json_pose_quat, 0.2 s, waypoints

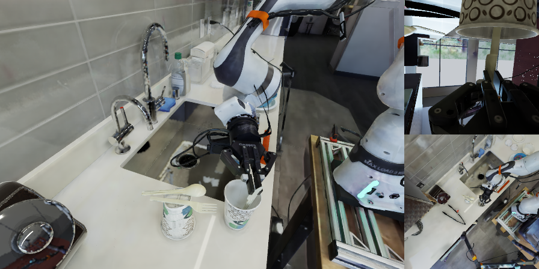R 307 286 174, -38 90 -21, -91 -40 -6, 13. Camera 326 568 500, 27 -75 -61, -93 -38 5
{"arm": {"position": [0.307, 0.286, 0.174], "rotation": [0.362, -0.661, 0.409, 0.514], "gripper": 0.013}}

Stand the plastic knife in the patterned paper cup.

{"arm": {"position": [0.309, 0.284, 0.152], "rotation": [0.352, -0.673, 0.406, 0.508], "gripper": 0.000}}
